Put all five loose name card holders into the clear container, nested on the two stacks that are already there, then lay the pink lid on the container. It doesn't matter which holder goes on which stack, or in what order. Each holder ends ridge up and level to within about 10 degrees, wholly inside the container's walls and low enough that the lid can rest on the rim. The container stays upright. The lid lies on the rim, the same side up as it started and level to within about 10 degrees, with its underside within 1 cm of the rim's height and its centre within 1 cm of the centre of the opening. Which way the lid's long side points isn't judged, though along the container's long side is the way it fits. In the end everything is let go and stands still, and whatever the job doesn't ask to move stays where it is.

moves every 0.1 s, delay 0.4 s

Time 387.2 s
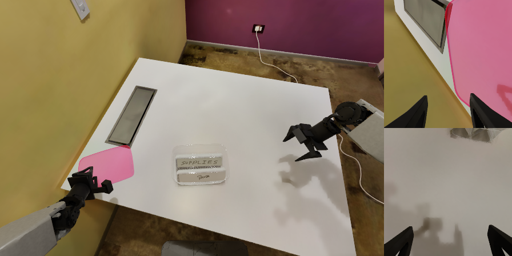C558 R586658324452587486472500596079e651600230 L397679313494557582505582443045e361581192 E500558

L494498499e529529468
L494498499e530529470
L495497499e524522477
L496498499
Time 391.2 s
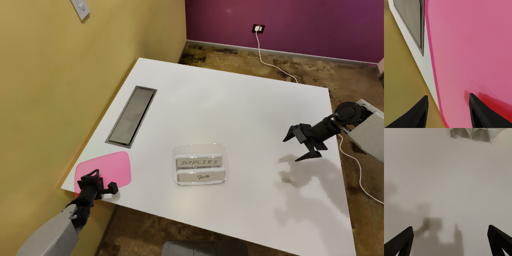C558 R586658324452587486472500596079e651600230 L393698316493552585504585448044e384611179 E500558

L496509474496500500500
L498507483496499500500
L500502490496499499500
L500496492496499499500
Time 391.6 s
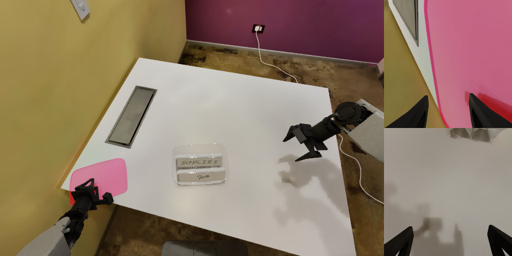C558 R586658324452587486472500596079e651600230 L390698306493552585505585448044e382606173 E500558

L500486492
L500477494
L500481483505501501500
L501492469510501501500e503485477
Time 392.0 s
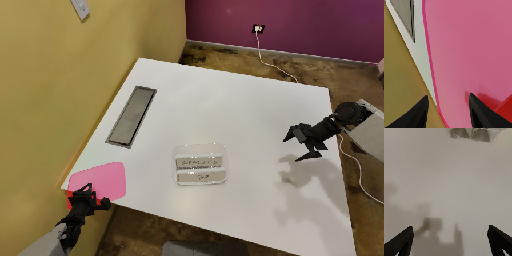C558 R586658324452587486472500596079e651600230 L390698302492554584505584446044e381603170 E500558

L501508454510500501500
L503515450508499500500
L502511462506499500500
L501506473505499500500
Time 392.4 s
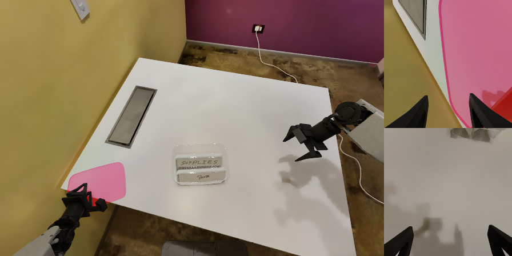C558 R586658324452587486472500596079e651600230 L389690299492549587504587451044e379598166 E500558

L500502487503500501500
L500500496
hold
L500498502
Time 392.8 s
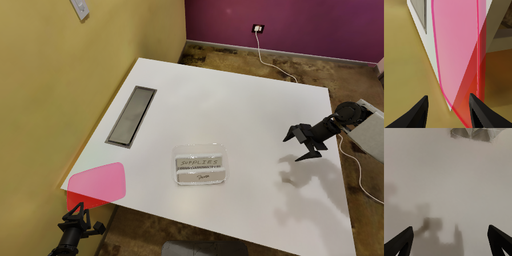C558 R586658324452587486472500596079e651600230 L390695281491539592504592461044e384596156 E500558

L500498502
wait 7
L498507498508501501500
L496514497517502501500
L494525493520501501500
L496527493520500501500
L497520505516500500500
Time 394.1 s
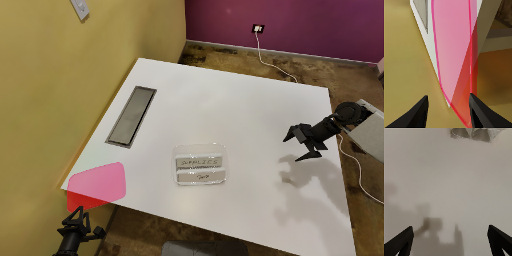C558 R586658324452587486472500596079e651600230 L390694281493533594502595467044e387599155 E500558

L496514517513500500500
L497504523508501500500e526528516
L497500526e523521509
L500499514501498499492
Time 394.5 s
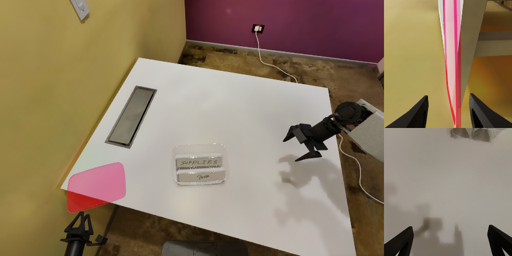C558 R586658324452587486472500596079e651600230 L387704278494507600500600493044e397612159 E500558

L507503504499500499492
L503503499499500500485
L502500499500500500485e515506496
L502500498500500500485e518507494
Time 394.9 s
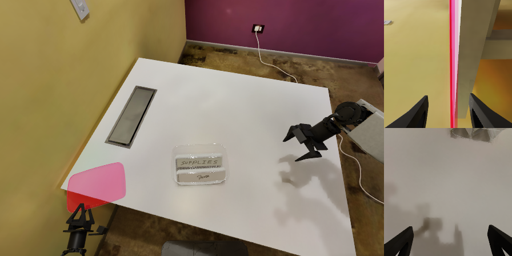C558 R586658324452587486472500596079e651600230 L386703288495499600499600501041e404621164 E500558

L502500497500498498486
L506503496499500498489
L502502497500500499492
L501500498500500500493e513504497
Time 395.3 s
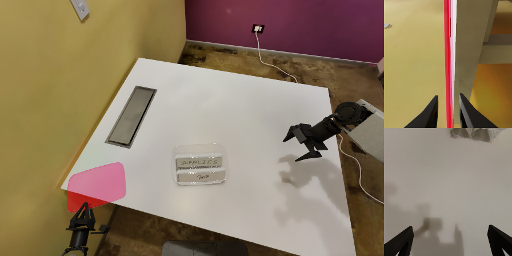C558 R586658324452587486472500596079e651600230 L385703289495499600498600501018e406622164 E500558

L502498498500500500495e516505495
L502497496500499499495
L505495497
L509480496
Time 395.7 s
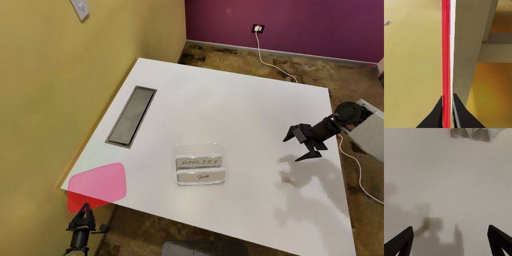C558 R586658324452587486472500596079e651600230 L386704288496500600499600500009e409624163 E500558

L513467494e509486473
L515448493e508478463
L516441491
L532444493
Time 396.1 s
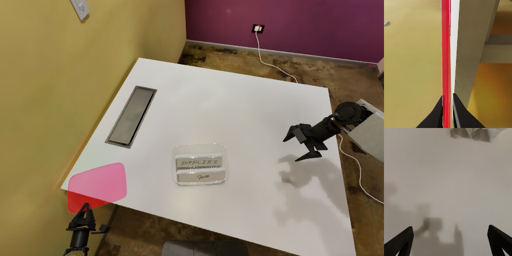C558 R586658324452587486472500596079e651600230 L387703288495501600499600499009e412624161 E500558

L540449496500502499492
L552466502500503499492
L561478507501504499492e521501489
L566491511501505499492e525510497
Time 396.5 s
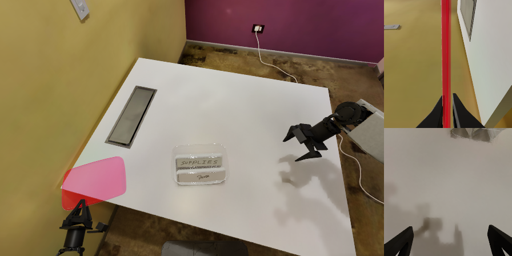C558 R586658324452587486472500596079e651600230 L394681287495501600498600499009e414616149 E500558

L565495512501504498492
L564496515501504499492
L562494517502504500492
L562495517501504499492
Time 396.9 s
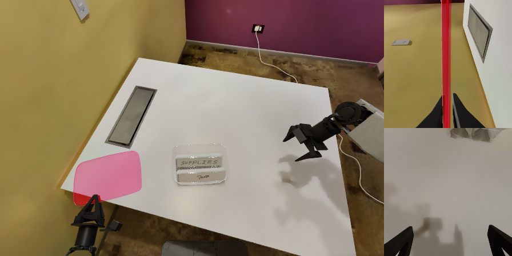C558 R586658324452587486472500596079e651600230 L413672289500501600498600499009e417613143 E500558

L564496516501504499492
L563495516502504499492e514516515
L563496517502504499492e513516518
L562496517501504500492
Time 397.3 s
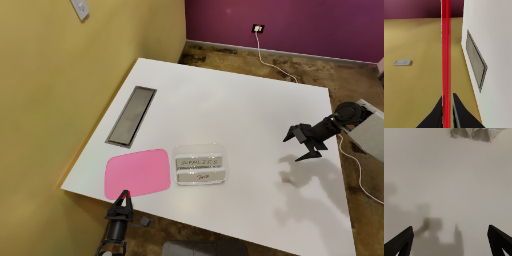C558 R586658324452587486472500596079e651600230 L439672294507502600499600498009e425619145 E500558

L560495518501503500492
L558496516501503499492
L559496515501504498492
L542496512
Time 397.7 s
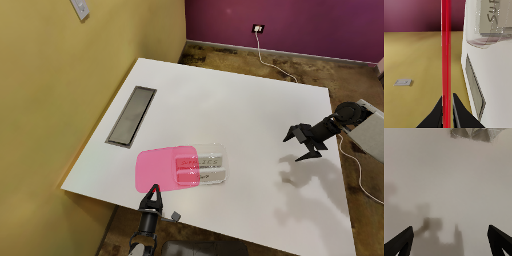C558 R586658324452587486472500596079e651600230 L469672300515501599499600499009e432626151 E500558

L528496510501501500492e509508513
L513498505e501503507
L503498503
L498499501
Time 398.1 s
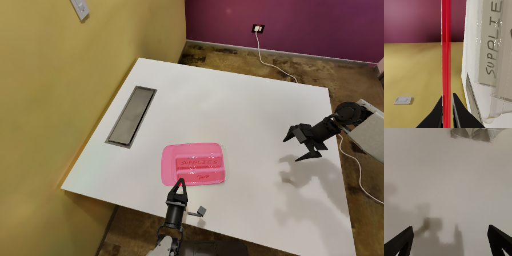C558 R586658324452587486472500596079e651600230 L488672304519501598500600499009e439631156 E500558

hold
hold
L500498500
L500498500
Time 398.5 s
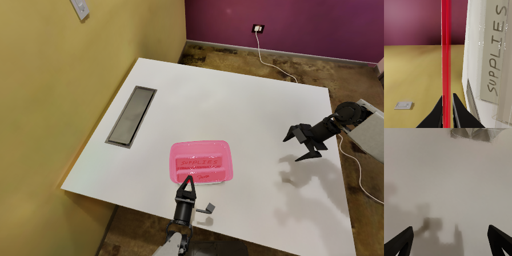C558 R586658324452587486472500596079e651600230 L494672305520501598500600500009e441633159 E500558

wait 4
L500507501497500499492
L500515503494500499492
L499518504493500499492
L500514505495500499492
L501507503497500499492
L501501502
L501494501500500499526
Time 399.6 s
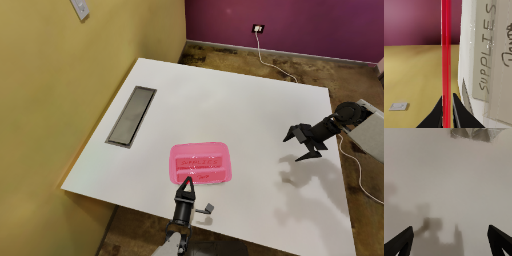C558 R586658324452587486472500596079e651600230 L493676306520505598499600495009e441633160 E500558

L501490502500500500526
L501488502495500502522
L501490502490500504500
L501492502485500504500
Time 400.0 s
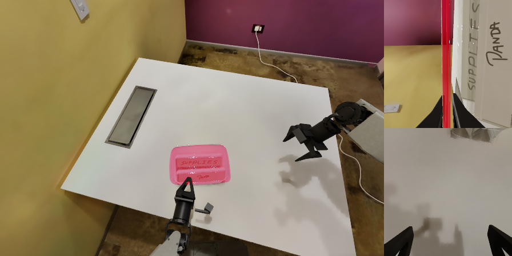C558 R586658324452587486472500596079e651600230 L493679306520509598500600491012e441634161 E500558

L501497501481500504500
L502498500479500504500
L503497501480501503500
L502495502483501503500
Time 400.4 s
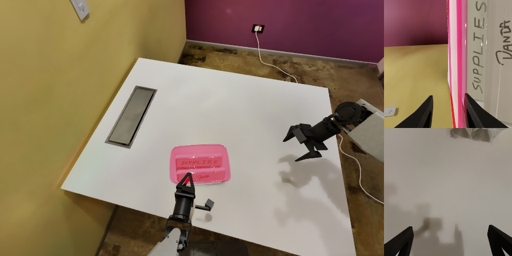C558 R586658324452587486472500596079e651600230 L493676308519523596495597478034e441634161 E500558

L501496502485500503500
L502496496491500501500
L502496492e493497498
L501498487e491493492
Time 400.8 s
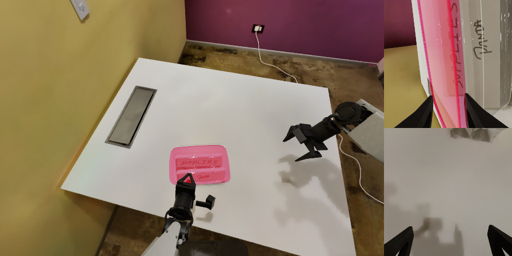C558 R586658324452587486472500596079e651600230 L493678307517551584490586450034e439634163 E500558

L500502482
L500501481
L501499480
L500492480499501500516
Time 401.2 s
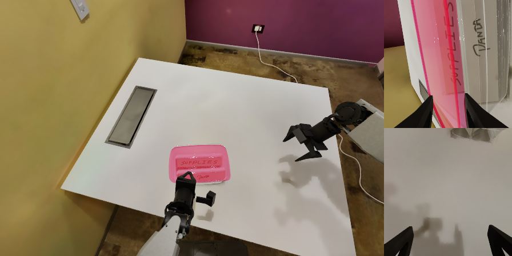C558 R586658324452587486472500596079e651600230 L493677306516557581489582444034e438635164 E500558

L498487480499501500516
L498487483500500500510
L499491485
L500496491
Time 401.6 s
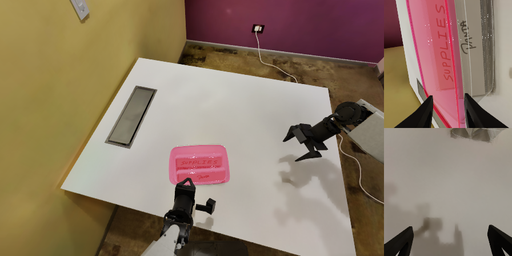C558 R586658324452587486472500596079e651600230 L493676301516557580489582444037e436632160 E500558

L501499495
L502499497
L502499498
L501500498
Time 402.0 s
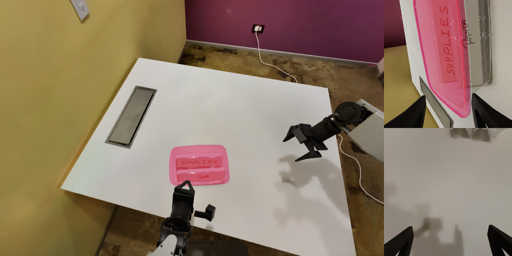C558 R586658324452587486472500596079e651600230 L491672295516557581489582444049e434629155 E500558

L501500498
hold
hold
hold
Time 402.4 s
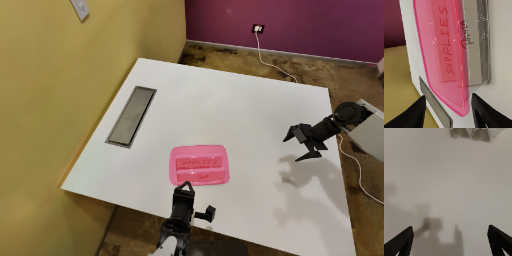C558 R586658324452587486472500596079e651600230 L492671295516557581489582444049e434629155 E500558

hold
L493498501491495495500
L485497503484491490500
L480490510481487486500
L481488512480486485500
L481487513480485484492
L481487513481485485492
L481489512480485485485
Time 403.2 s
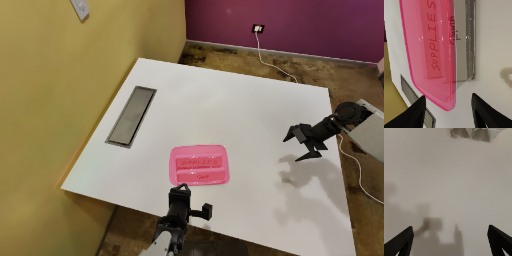C558 R586658324452587486472500596079e651600230 L487673293515572568504568427049e438631157 E500558

L481489513480486484485
L481489514481486485485e507516542
L482490514481486486485
L486492511485490489486
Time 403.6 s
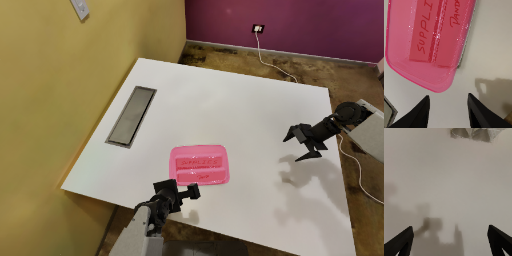C558 R586658324452587486472500596079e651600230 L479671295520587545532538413037e445636166 E500558

L487493511490492492489
L494496507495496496493
L499498504
L499498503
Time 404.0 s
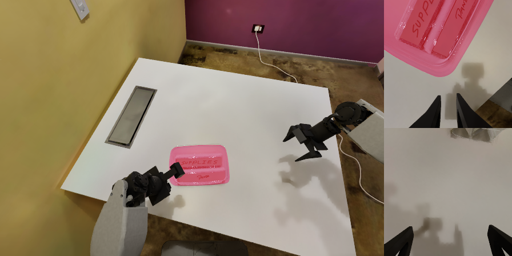C558 R586658324452587486472500596079e651600230 L472668298530592526550508414013e447641177 E500558

L499499502
L499499502
L499499501
L500498501
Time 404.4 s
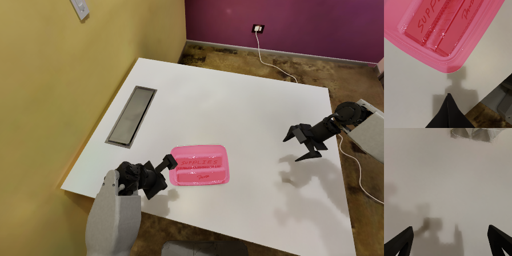C558 R586658324452587486472500596079e651600230 L470667300534592522555500416000e447643182 E500558

L500498501
L500498501
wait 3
L501508498500498500500
L502517496500496500500
L504523493500495500500
L506526489499495499500
L505525490499495499500e529495485
L504524491499495499500e528495487
L505522492499495499500
L505520492499496499500
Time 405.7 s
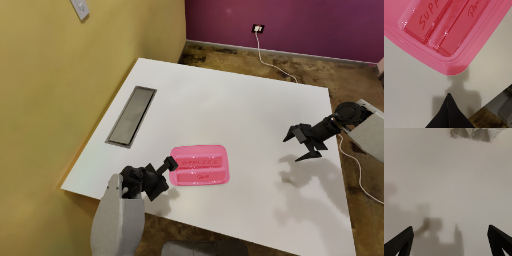C558 R586658324452587486472500596079e651600230 L471674299531591525560502420000e453642179 E500558

L504512497
L505504502
L506500505
L506498508
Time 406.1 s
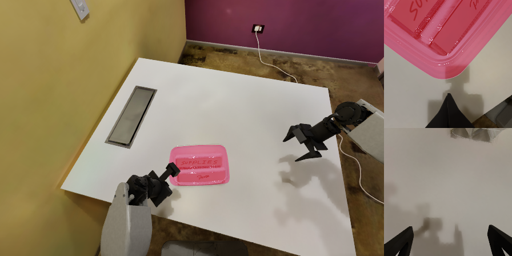C558 R586658324452587486472500596079e651600230 L472683297531591527565501424000e460641175 E500558

L507499507
L506499506
L506499505
L505499505
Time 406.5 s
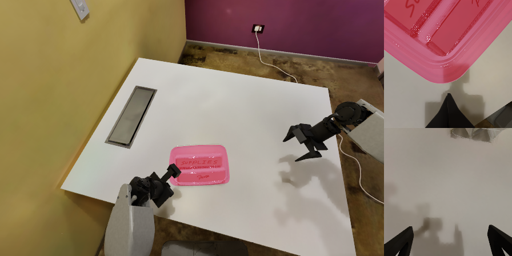C558 R586658324452587486472500596079e651600230 L473684298530591527565500424000e462641175 E500558

L505499504
L505499504
L504499502
L502499501
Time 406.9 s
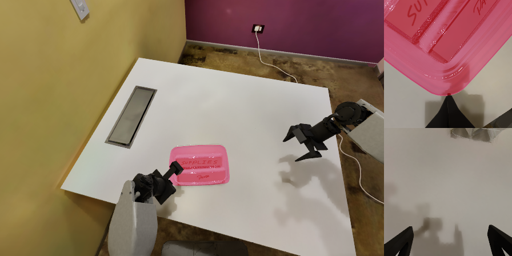C558 R586658324452587486472500596079e651600230 L474684300530591527565501424000e463642177 E500558

hold
hold
hold
hold
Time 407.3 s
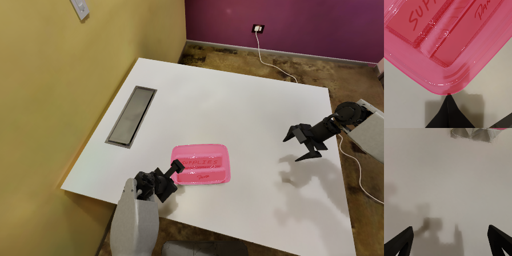C558 R586658324452587486472500596079e651600230 L475684302530591527565501424000e463642179 E500558

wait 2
L501499501
L501499502
L502499503
L502499504
L501498503
L501498502
L501498501
hold
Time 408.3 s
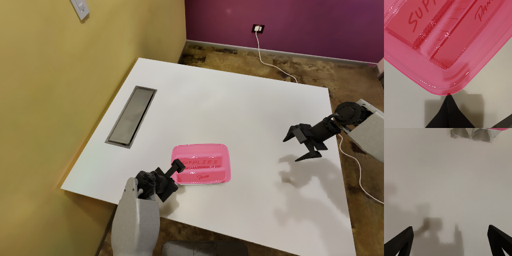C558 R586658324452587486472500596079e651600230 L476684302530591527566500424000e463642179 E500558

hold
hold
hold
L494492492
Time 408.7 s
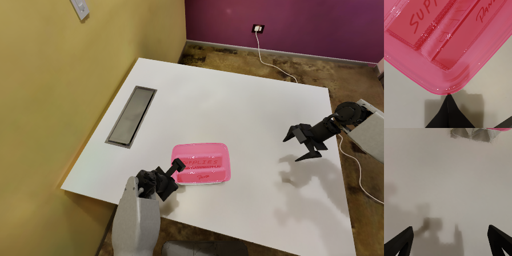C558 R586658324452587486472500596079e651600230 L476684303530592527566500424000e463642179 E500558

L487486484
L479472484500499500540
L471464487499499502540
L457459499500500502540
L444460510501500502529
L438464515502499503517e459503523
L444466515502500502507
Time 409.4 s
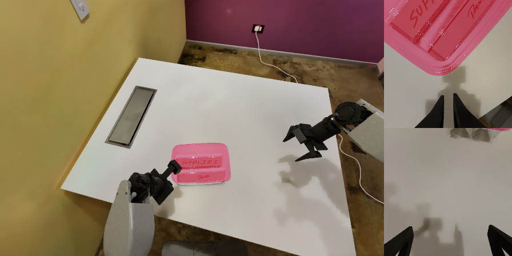C558 R586658324452587486472500596079e651600230 L472675297532591525566498425031e458642178 E500558

L460473510
L469480508
L483490504e475496505
L494495502e482496501
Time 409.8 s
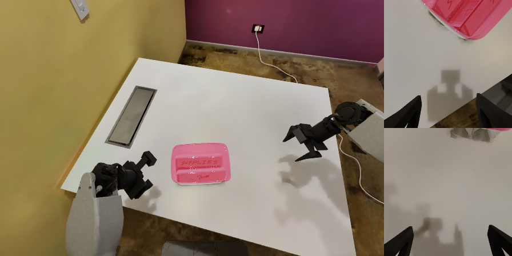C558 R586658324452587486472500596079e651600230 L452663301530592526567499425059e446643183 E500558

L496499499
L497500499
L498500499
L498500499
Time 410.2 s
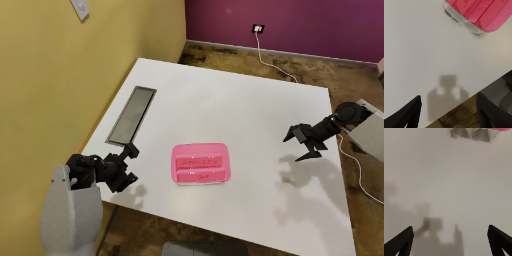C558 R586658324452587486472500596079e651600230 L443656304531591527566500425059e438643188 E500558

L498500499
hold
hold
hold
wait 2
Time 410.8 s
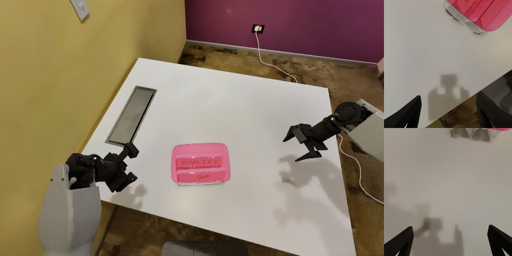C558 R586658324452587486472500596079e651600230 L443656304531591527566500425059e436643188 E500558

hold
hold
hold
hold
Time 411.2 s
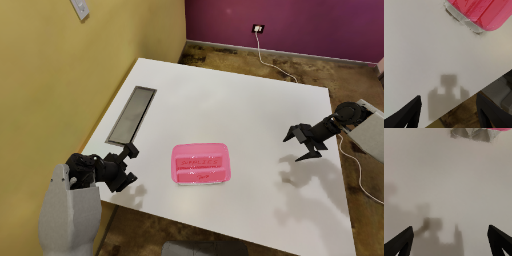C558 R586658324452587486472500596079e651600230 L443656304531591527566500425059e436643187 E500558

hold
hold
hold
hold
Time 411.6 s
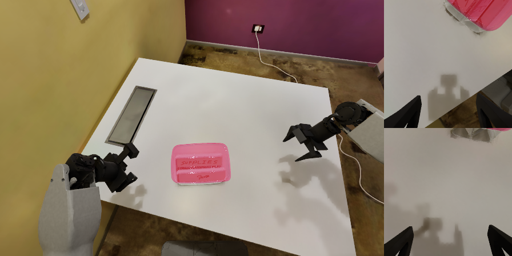C558 R586658324452587486472500596079e651600230 L443656304531591527566500425059e436642187 E500558

hold
hold
hold
hold
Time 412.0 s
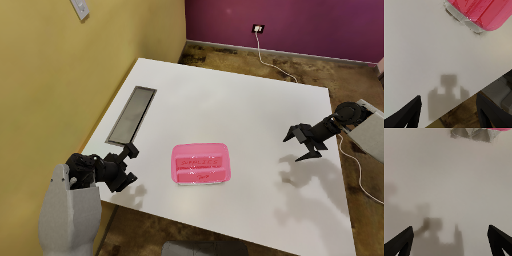C558 R586658324452587486472500596079e651600230 L443656304531591527566500425059e436642187 E500558

done
